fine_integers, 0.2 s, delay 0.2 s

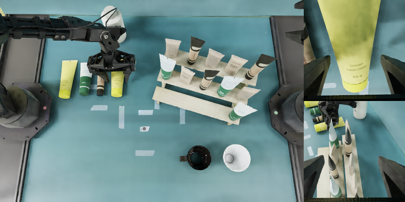R 90 -254 404, 33 80 -50, 92 -39 0, 62. L 117 147 24, -30 -7 -95, 1 -100 7, 60. Camera -173 -2 778, 27 3 -96, 2 -100 -3
8993,-25422,40399,-19415,-12866,-11128,6240,11699,14744,2439,30326,59,-4656,5991

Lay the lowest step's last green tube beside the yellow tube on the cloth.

8991,-25420,40381,-19426,-12880,-11108,6240,10114,10469,7473,29795,-1414,-1542,6046
